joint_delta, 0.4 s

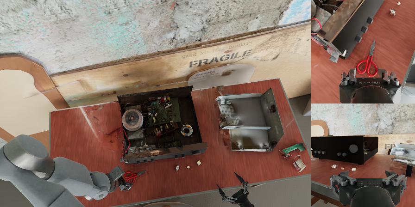R joints -122 70 49 99 28 34 -46, 241 -273 53, 86 50 -11, 50 -86 0, 102. L joints 127 49 -28 -133 -90 -3 -19, 259 196 31, 22 -30 -93, -81 -59 0, 63. Camera 71 43 1331, 41 1 -91, -3 -100 -2

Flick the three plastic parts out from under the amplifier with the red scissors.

L542504476518502495486460
